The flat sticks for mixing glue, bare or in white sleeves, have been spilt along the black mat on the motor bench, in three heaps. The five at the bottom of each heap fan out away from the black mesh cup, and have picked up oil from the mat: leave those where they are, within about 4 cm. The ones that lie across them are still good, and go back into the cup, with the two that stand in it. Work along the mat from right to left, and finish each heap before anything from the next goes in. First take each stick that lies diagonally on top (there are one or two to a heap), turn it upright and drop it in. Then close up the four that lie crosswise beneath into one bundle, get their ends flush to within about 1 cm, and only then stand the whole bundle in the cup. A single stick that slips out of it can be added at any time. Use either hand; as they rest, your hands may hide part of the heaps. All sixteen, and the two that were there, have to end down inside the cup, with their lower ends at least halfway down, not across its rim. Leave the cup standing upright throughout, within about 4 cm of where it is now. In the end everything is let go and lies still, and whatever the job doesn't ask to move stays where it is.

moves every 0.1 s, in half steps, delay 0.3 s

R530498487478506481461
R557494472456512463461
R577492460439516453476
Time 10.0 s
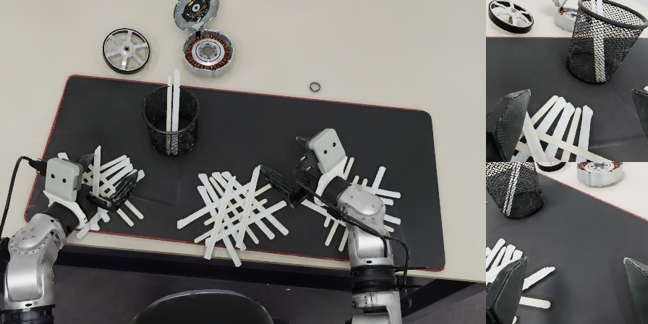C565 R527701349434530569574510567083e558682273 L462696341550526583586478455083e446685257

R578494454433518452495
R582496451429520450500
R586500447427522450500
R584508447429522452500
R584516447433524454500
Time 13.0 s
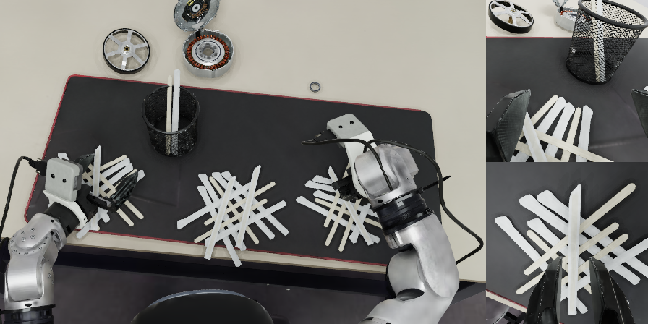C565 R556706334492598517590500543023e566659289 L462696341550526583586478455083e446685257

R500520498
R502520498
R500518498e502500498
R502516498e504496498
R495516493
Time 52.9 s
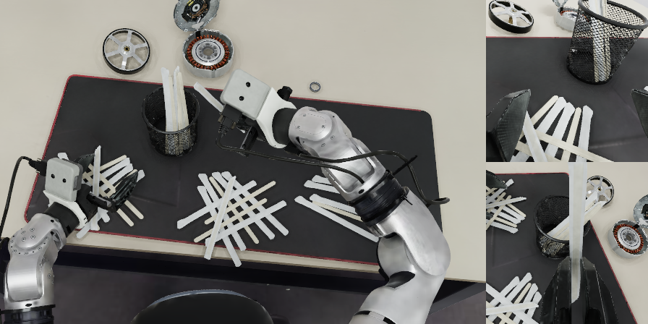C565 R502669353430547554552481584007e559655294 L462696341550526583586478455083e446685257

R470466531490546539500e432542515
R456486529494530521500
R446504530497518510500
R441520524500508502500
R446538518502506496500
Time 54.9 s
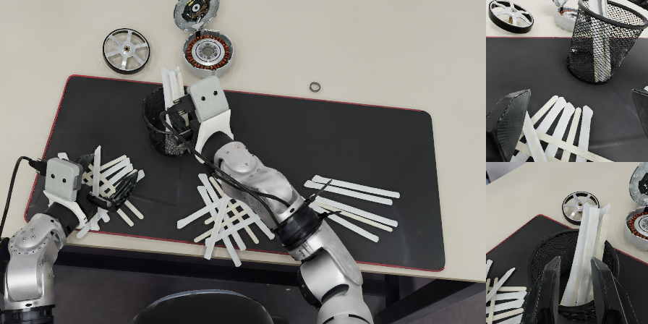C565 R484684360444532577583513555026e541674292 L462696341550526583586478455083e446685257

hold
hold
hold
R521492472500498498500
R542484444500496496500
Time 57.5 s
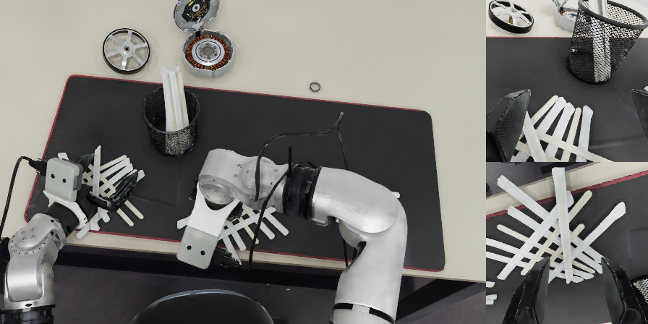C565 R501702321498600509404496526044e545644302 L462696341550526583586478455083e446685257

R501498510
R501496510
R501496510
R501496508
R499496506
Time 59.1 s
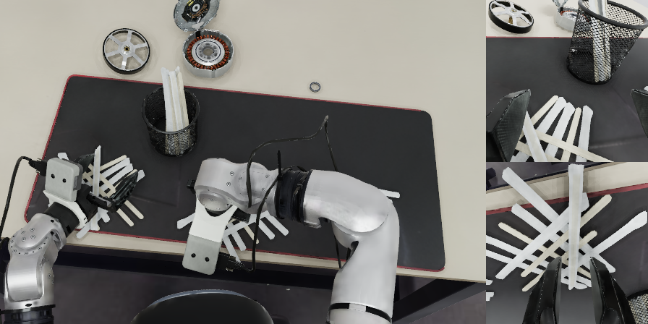C565 R503705322501599510403499526023e543646302 L462696341550526583586478455083e446685257

R500520498
R500518498
R500516498
R500512498
R500512498
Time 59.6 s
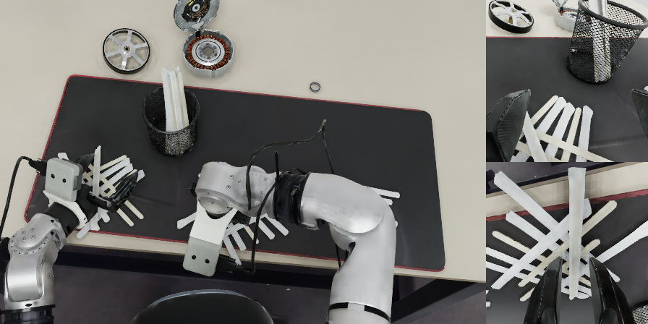C565 R503709322501600510403499526023e543648302 L462696341550526583586478455083e446685257

R500512498
R500514498
R500514498
R500514498
R500500500500500500500
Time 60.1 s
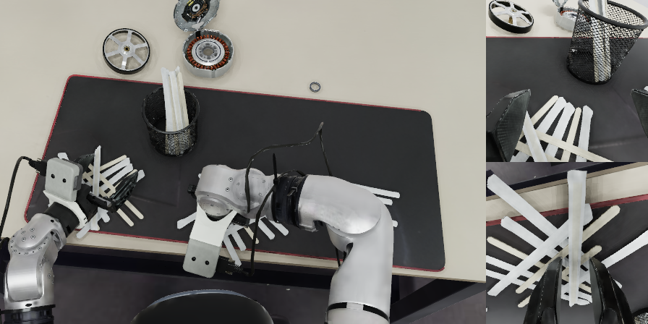C565 R503710322501599510403499526023e543649302 L462696341550526583586478455083e446685257

hold
hold
hold
R502504500500500500484
R502508500500500500484
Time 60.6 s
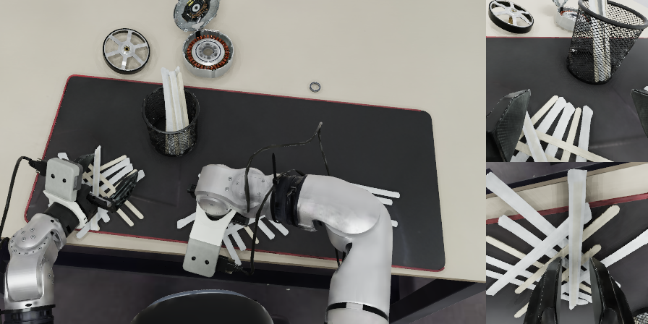C565 R502710322501599510403499525023e542649302 L462696341550526583586478455083e446685257

R502508498500500498493
R502508496
R502476496
R502446496
R499452494
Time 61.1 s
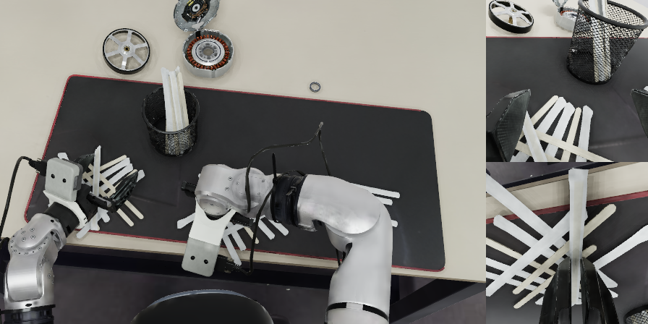C565 R502710323500599511403497526007e543648302 L462696341550526583586478455083e446685257

R495476491
R497496494
R496496498
R496496500
R496498500
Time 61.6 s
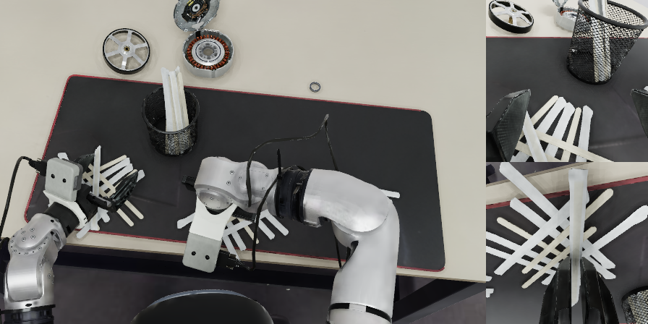C565 R503704323502599512403499525007e544645302 L462696341550526583586478455083e446685257

R498498500
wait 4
R497480512494522519500
R493462525490546539500
R490448533486562553500
R486446533484564557500
R486444535483564559500
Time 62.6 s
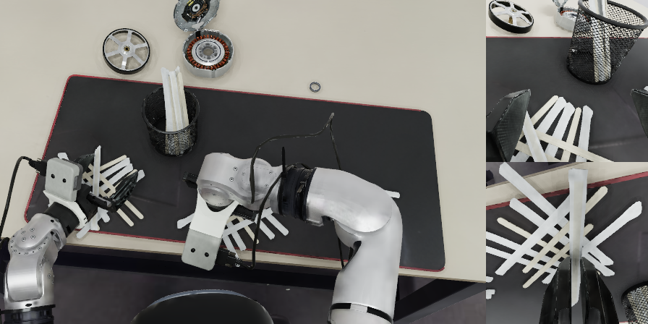C565 R503701325493599509407490536007e546645302 L462696341550526583586478455083e446685257

R486444537483566559500
R488442539486566557500
R488440539486566557500
R488440537486564557500
R490440537486564557500
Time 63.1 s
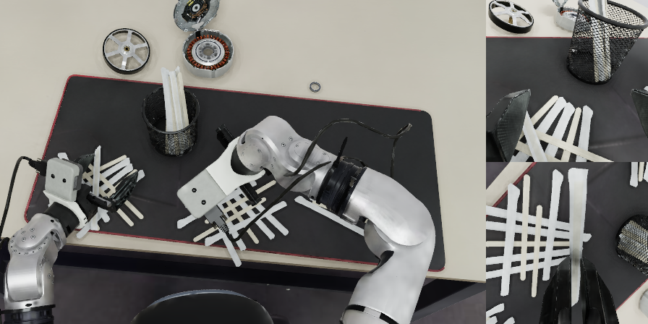C565 R501689333457590511448465578007e555645298 L462696341550526583586478455083e446685257

R492440537486566557500
R492438539486566557500
R494438538486566557500
R496438540486564557500
R494438536484564557500e488546501
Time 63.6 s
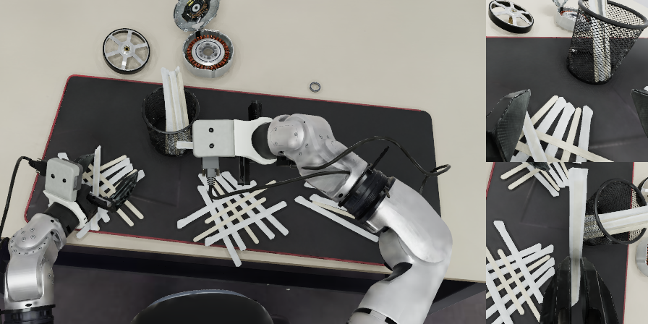C565 R499677342433568531508465593007e560649296 L462696341550526583586478455083e446685257

R496436538486564557500e473552505
R500436538486564555500
R506436541488564553500
R492452539489552543500
R479468540490542533500
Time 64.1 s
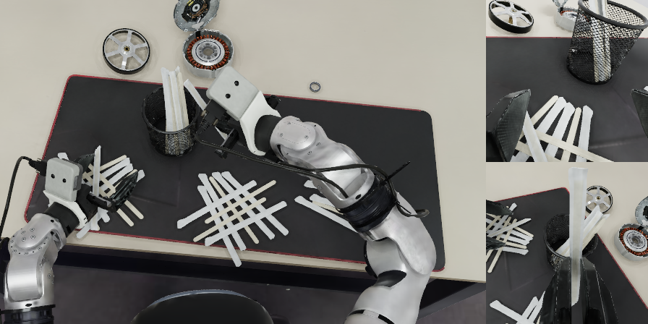C565 R497664351433543560563491577007e556657296 L462696341550526583586478455083e446685257

R461492544494526517500
R445504544497514508500
R448528536502506500500
R455546527
R475564509504502496500
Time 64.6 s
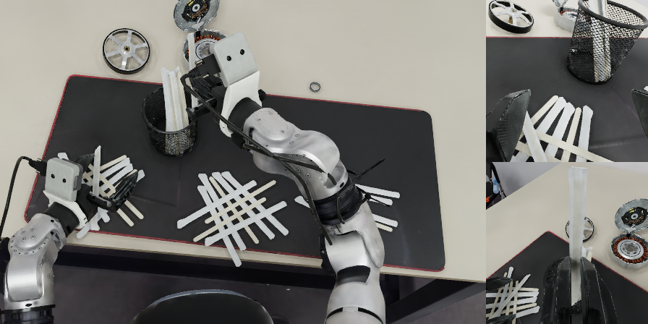C565 R489658359442532574581514557007e545664298 L462696341550526583586478455083e446685257

R486576496
R495580487
R490568483506498497500
R490556483506496497500
R490548485506496499500
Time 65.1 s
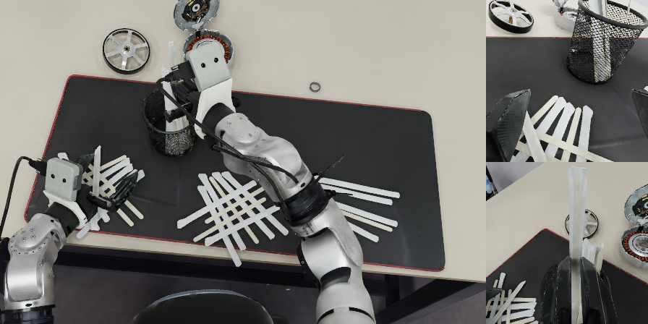C565 R484673362444535576583515554007e540668297 L462696341550526583586478455083e446685257

R491526489506496499520
R491510493506498499520
R491500495504496498512
R492500495
R493502493
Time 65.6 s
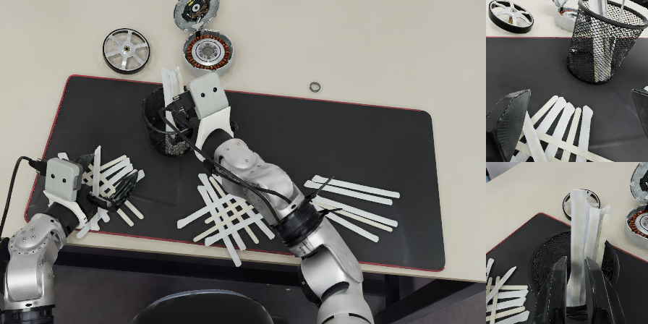C565 R484683360444533576583514555025e541673293 L462696341550526583586478455083e446685257

R493498493
R494498495
R496500498
hold
hold
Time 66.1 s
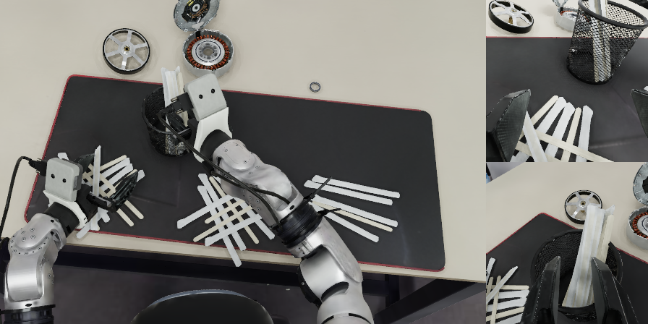C565 R483683359443533576582513556026e541674293 L462696341550526583586478455083e446685257

hold
R521490470500498498500
R542482444
R546484431498480484540
R536490434497462472540
R533514441493444451540
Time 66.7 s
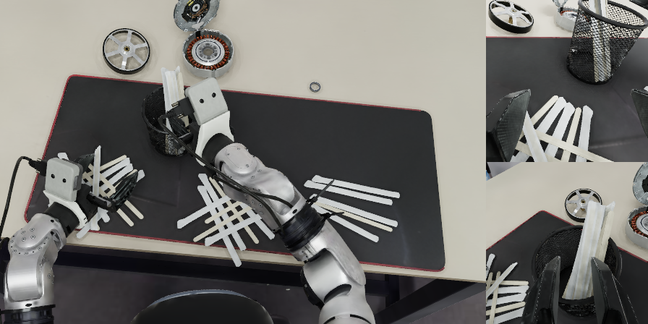C565 R486683357444534576582511556026e543673292 L462696341550526583586478455083e446685257

R528532445491432441523
R530544449487426432510
R539554456488428428500
R547556459490430426500
R549556461490430428500
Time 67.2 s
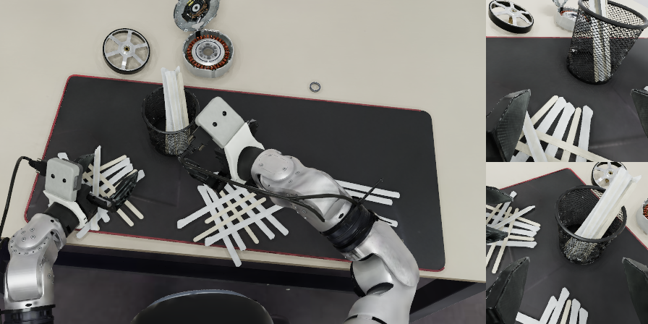C565 R494683342433557547550488586082e557663293 L462696341550526583586478455083e446685257

R552552464492430427500
R554550466492432427500
R552548468494432429500
R552546470494434431500
R544550481496450447500
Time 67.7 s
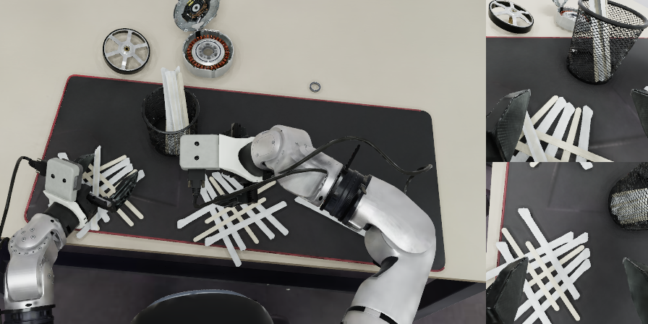C565 R501693332458590509485483597082e554648299 L462696341550526583586478455083e446685257

R535554492498464462500
R522534502500484480500
R513512509503496492500
R509500511
R505496511502506500500
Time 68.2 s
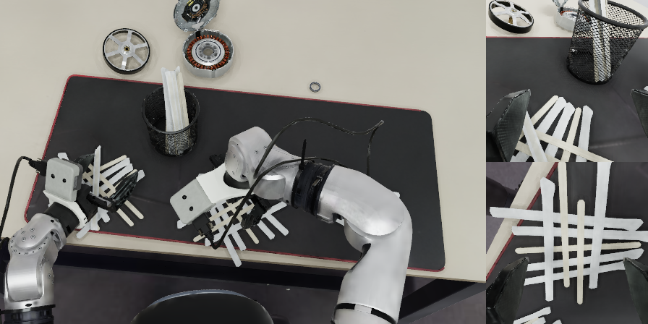C565 R508705325493600495444500583082e547645302 L462696341550526583586478455083e446685257

R505496511502506500500
R505496513502506500500
R503496510
R501496506
R498496502
hold
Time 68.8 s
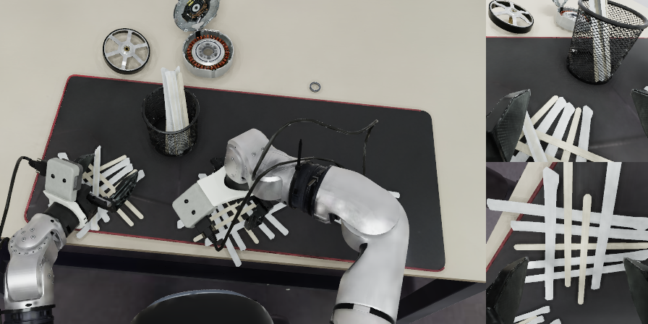C565 R509705326494600495445501584082e547646302 L462696341550526583586478455083e446685257

hold
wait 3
R500506500500500500491
R498512498500498500491
R498518496500498500495
R499520494
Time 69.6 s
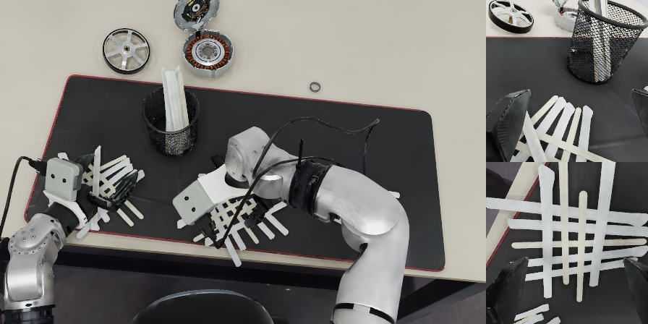C565 R509704326493600496446500584078e547646302 L462696341550526583586478455083e446685257

R499522494500496500500
R499518494
R499518494
R498520496
R498520496
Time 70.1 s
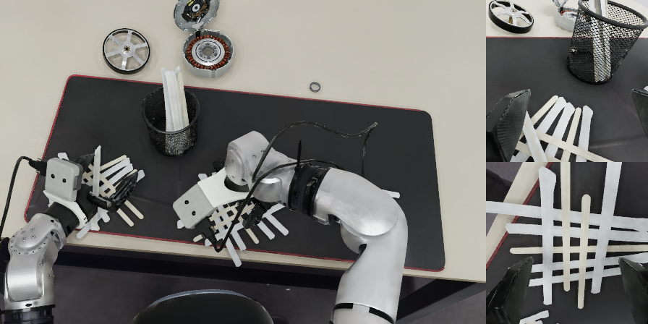C565 R509707326493600496445500583074e547647302 L462696341550526583586478455083e446685257

R500518498
R500516496
R500516496
R500516496
R500516496
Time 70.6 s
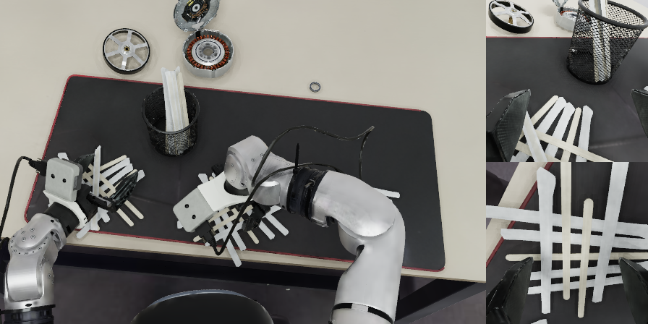C565 R509710326493600496444500583074e546649302 L462696341550526583586478455083e446685257

R500516496
R500516496
R500500500500500500500
R500500500
hold
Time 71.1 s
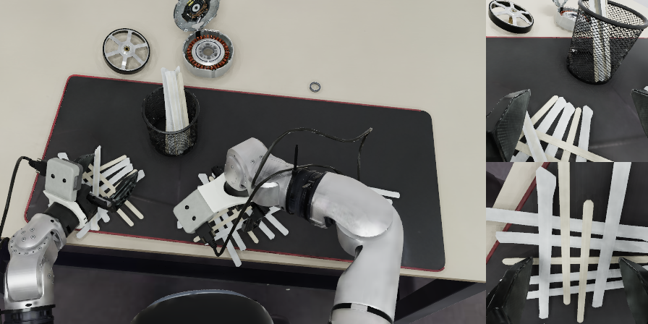C565 R508711326493600496444499583074e546650302 L462696341550526583586478455083e446685257

hold
R498502498500500500460
R498502498500500500460
R498502498500500500468
R500502496498498500487
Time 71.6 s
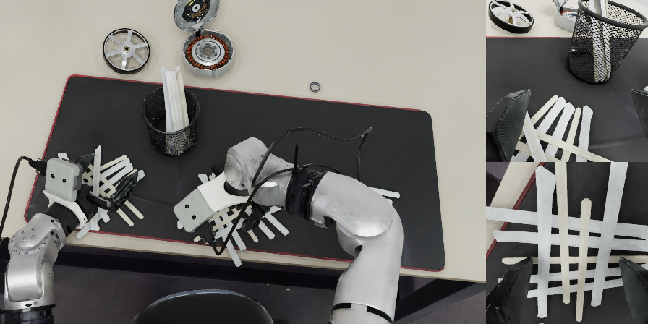C565 R508711327493600497445498583059e546649302 L462696341550526583586478455083e446685257

hold
hold
hold
hold
R500502500500500500510
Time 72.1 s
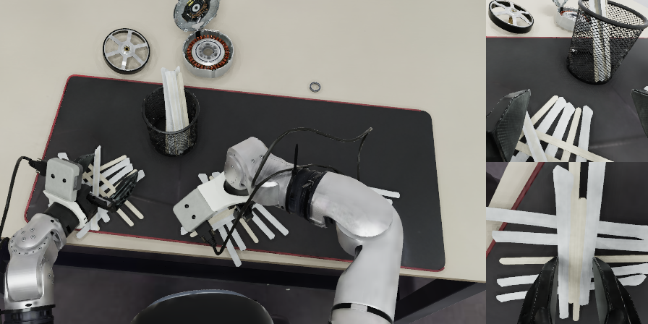C565 R508711327492600497444498583029e546649302 L462696341550526583586478455083e446685257

R500502500500500500510
R500502500500500500506
hold
hold
hold
